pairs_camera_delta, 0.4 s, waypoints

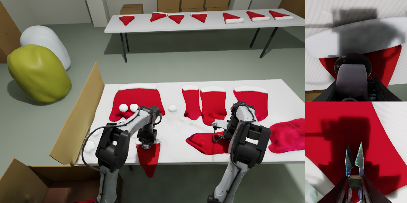R 433 208 883, 3 70 71, 46 -65 61, 21. L -30 236 873, -1 74 67, 99 11 -11, 39. Camera 852, -3 -69 -72

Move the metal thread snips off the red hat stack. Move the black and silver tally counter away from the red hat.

R: position x=-50 y=-44 z=+13 rotation rx=+1.5 ry=-4.1 rz=-5.2 grip=-12 | L: position x=-26 y=-41 z=-34 rotation rx=+3.5 ry=+0.7 rz=-1.5 grip=-12
